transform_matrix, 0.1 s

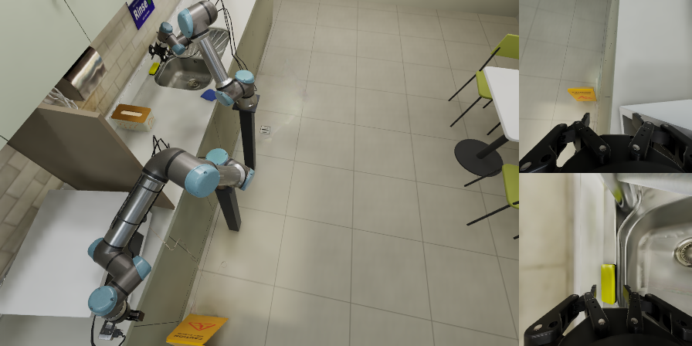R 714 -497 82, 53 1 -85, -85 -1 -53, 58. L 157 1051 149, 14 19 -97, 98 9 16, 87. Camera -353 928 1293, 10 -47 -87, -98 -21 0
right matrix: 0.015 -0.848 0.530 0.714 -1.000 -0.012 0.009 -0.497 -0.001 -0.530 -0.848 0.082; gripper: 0.058
left matrix: -0.118 0.984 0.136 0.157 0.978 0.091 0.190 1.051 0.174 0.155 -0.972 0.149; gripper: 0.087

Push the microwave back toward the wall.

right matrix: 0.013 -0.848 0.530 0.714 -1.000 -0.011 0.007 -0.497 -0.001 -0.530 -0.848 0.082
left matrix: -0.113 0.983 0.147 0.168 0.978 0.083 0.193 1.053 0.178 0.166 -0.970 0.153; gripper: 0.088
